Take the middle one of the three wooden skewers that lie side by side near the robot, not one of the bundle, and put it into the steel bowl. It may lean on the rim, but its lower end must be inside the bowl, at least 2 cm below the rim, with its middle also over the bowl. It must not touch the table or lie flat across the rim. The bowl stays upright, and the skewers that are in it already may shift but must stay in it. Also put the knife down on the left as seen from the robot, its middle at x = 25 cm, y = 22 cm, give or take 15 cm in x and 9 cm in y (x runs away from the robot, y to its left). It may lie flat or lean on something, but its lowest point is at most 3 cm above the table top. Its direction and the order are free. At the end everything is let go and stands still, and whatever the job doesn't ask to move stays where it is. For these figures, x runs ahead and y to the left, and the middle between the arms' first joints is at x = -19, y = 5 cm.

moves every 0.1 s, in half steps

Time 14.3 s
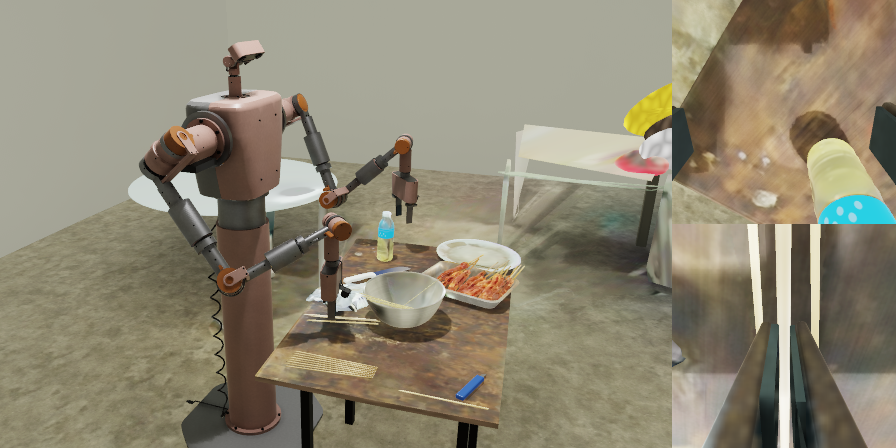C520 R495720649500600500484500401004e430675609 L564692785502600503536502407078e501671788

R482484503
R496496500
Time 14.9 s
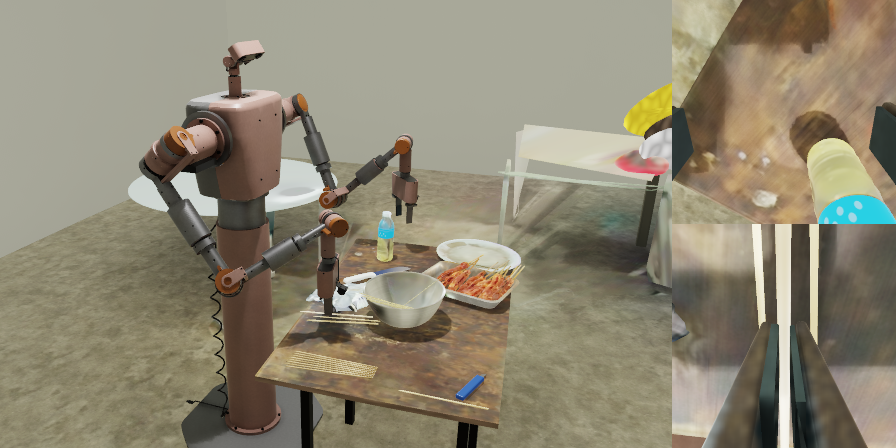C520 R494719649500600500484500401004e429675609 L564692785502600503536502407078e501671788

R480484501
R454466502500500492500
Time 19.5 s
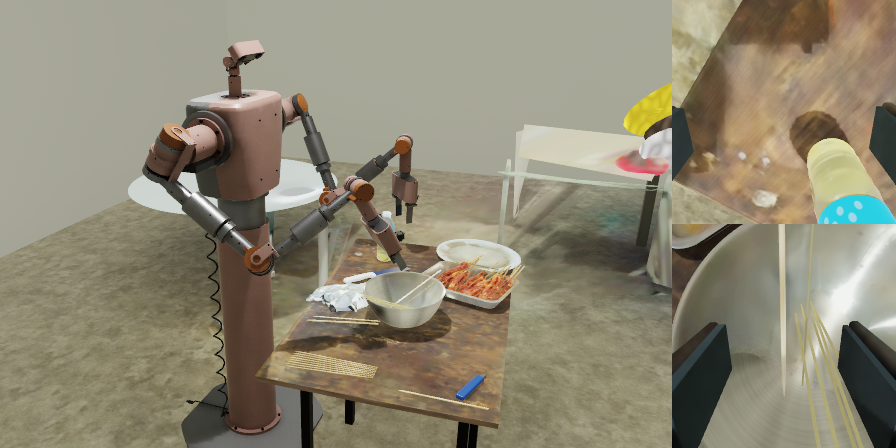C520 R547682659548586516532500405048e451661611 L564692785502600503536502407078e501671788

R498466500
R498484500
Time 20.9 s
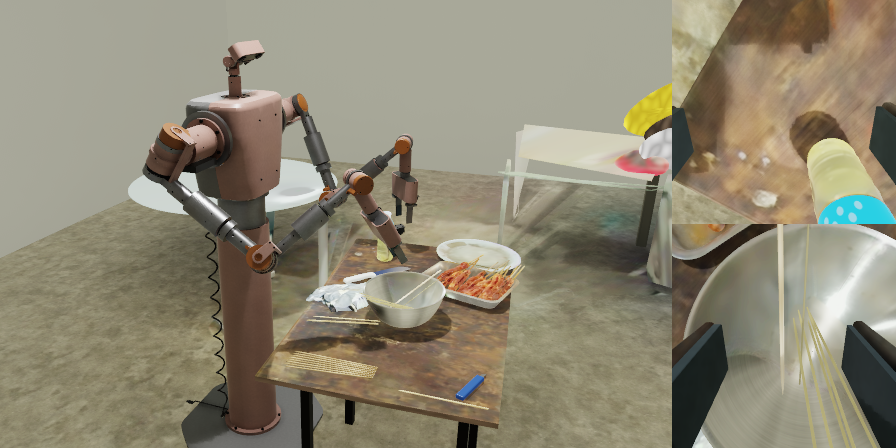C520 R547678658549586516532500405050e452659612 L564692785502600503536502407078e501671788

hold
hold
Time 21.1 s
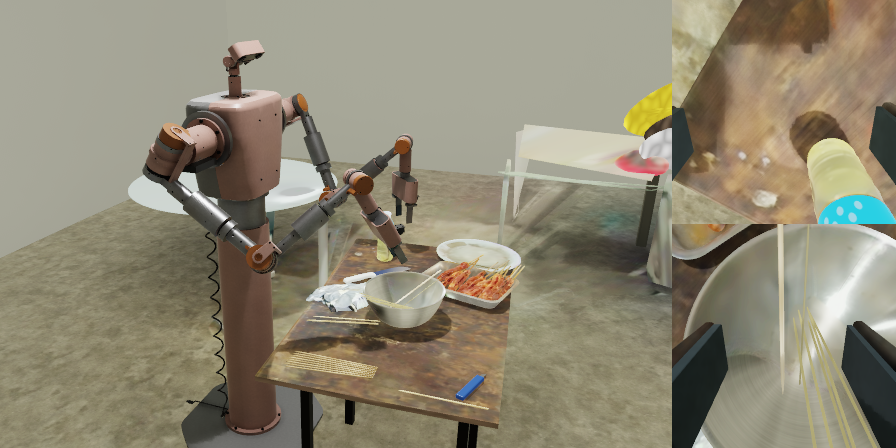C520 R547678659549586516532500405050e452659612 L564692785502600503536502407078e501671788

done
